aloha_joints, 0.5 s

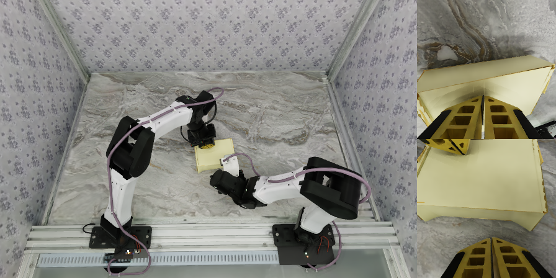R joints 66 91 31 3 33 43, 215 -52 21, 69 20 -69, 23 -97 -5, 0. L joints -38 121 94 -54 18 -44, 322 7 53, -6 -33 -94, 13 -94 32, 0. Camera -186 15 942, 52 -1 -86, -1 -100 0
[-0.658, 2.106, 1.637, -0.948, 0.314, -0.769, 0.00, 1.150, 1.583, 0.545, 0.058, 0.582, 0.758, 0.00]

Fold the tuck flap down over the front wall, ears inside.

[-0.657, 2.265, 1.874, -1.231, 0.330, -0.753, 0.00, 1.161, 1.706, 0.606, 0.102, 0.739, 0.805, 0.00]
